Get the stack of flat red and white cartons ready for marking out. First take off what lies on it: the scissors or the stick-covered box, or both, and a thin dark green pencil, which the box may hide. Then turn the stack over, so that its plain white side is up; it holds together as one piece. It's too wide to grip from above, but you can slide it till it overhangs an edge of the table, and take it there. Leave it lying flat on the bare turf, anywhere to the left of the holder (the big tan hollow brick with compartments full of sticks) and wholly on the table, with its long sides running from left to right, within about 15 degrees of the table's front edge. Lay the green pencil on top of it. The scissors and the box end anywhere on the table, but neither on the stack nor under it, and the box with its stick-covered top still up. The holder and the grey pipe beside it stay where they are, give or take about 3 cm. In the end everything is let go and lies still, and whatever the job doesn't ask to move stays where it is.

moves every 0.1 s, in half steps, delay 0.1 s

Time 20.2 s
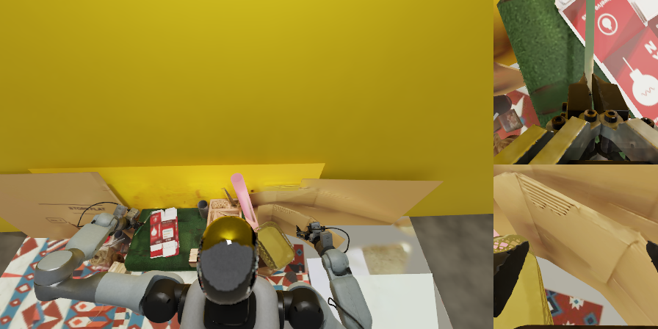C552 R578791375480556580597501524092e607747226 L350820388515590541594500465004e354696287

L461520520499472503497
L477530516501482502497
L479534506498488501497
L483526506498490501497
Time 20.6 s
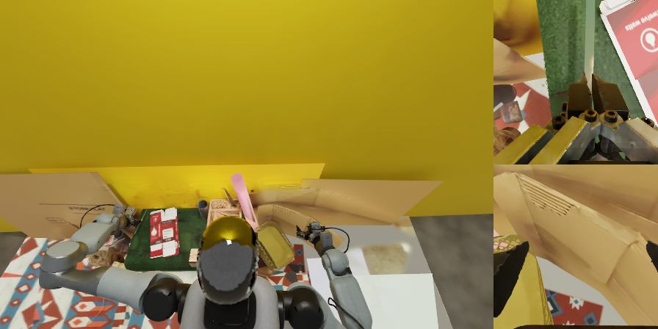C552 R578791375480556580597501524092e607747226 L344824392507590543599500483004e355694294

L486512507499494503497
L493512504
L494512505
L494512505
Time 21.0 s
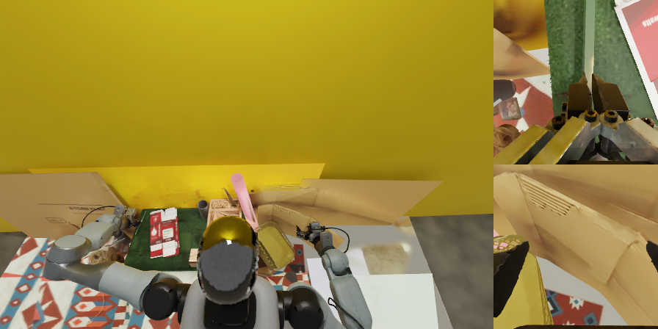C552 R578791375480556580597501524092e607747226 L342828392505590542599500486004e356694300

L496510504
L496510504
L496510504
L496508504
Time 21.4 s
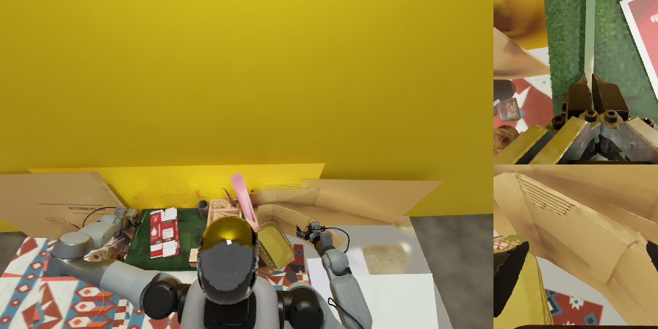C552 R578791375480556580597501524092e607747226 L342831393505590542599501486004e357694303

L498502505
L498498505
L498496505
L498496505
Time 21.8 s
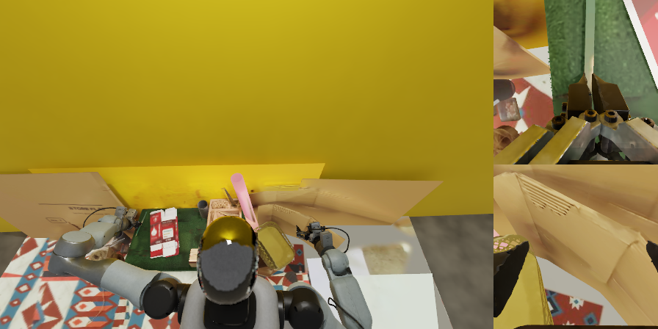C552 R578791375480556580597501524092e607747226 L342832393505591542599501486004e358695304

L498498505
L498498505
hold
hold
hold
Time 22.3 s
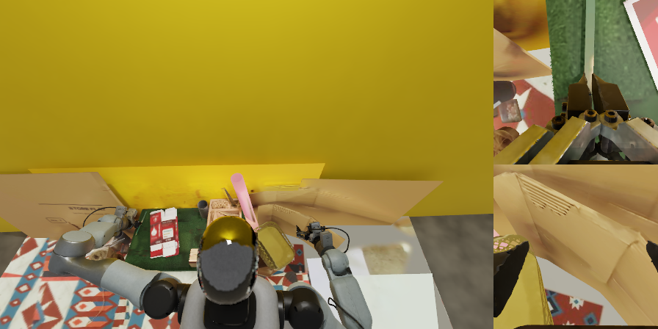C552 R578791375480556580597501524092e607747226 L341831393505590543599501486004e358695304

L500500500500498500540
L500498500500498500540
L503480496500502500540
L504462494500506500540
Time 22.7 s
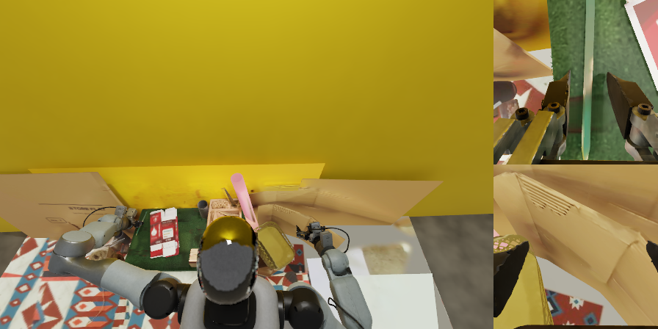C552 R578791375480556580597501524092e607747226 L341831393505590543599501486035e357694302

L511446486498516501540
L519438479498526501537
L525460474498530501522
L527484469498532501510
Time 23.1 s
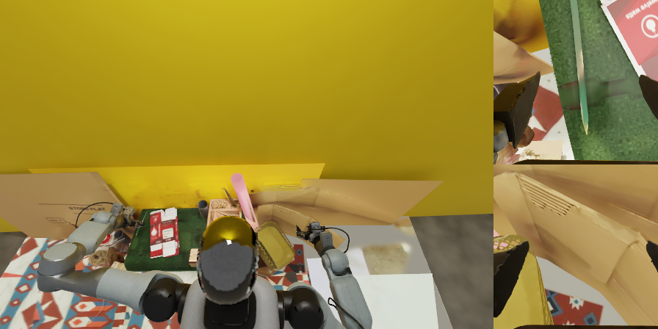C552 R578791375480556580597501524092e607747226 L343820390509591540596503472083e355694291

L527498464496534502500
L525500465496534502500
L524500463496534504500e503476505
L524498463496534504500e504472509
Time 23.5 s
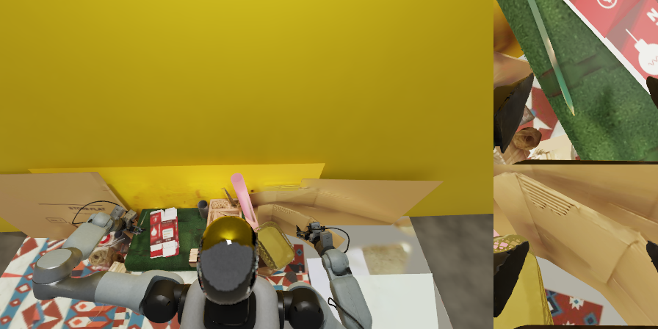C552 R578791375480556580597501524092e607747226 L348819382517593534585504448089e354693287

L528500462496536502500
L523500462496536504500
L522502460496534504500
L526500462495534503500
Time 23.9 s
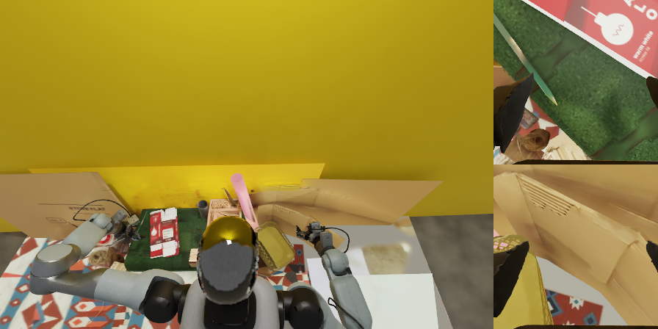C552 R578791375480556580597501524092e607747226 L353819374522594526569504428089e355687290

L523500462495534503500
L523500462496536504500
L524504459495536503500
L527504460495534503500
